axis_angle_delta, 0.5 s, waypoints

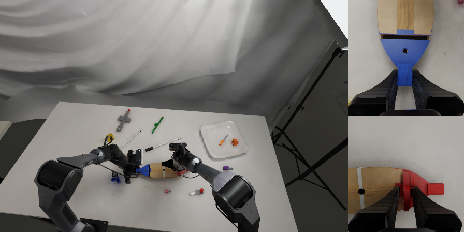R 320 -50 57, 25 1 -97, 11 -99 1, 20. L 287 152 29, 6 -41 -91, -99 -17 1, 21. Camera -70 -37 919, 64 3 -77, 9 -100 3

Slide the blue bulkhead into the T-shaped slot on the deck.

right position: -0.4 0.0 3.2; rotation: 0.92 -0.19 -0.35 0.9; gripper: 2.1
left position: 0.0 0.1 0.0; rotation: 0.91 -0.39 -0.12 0.5; gripper: 2.0
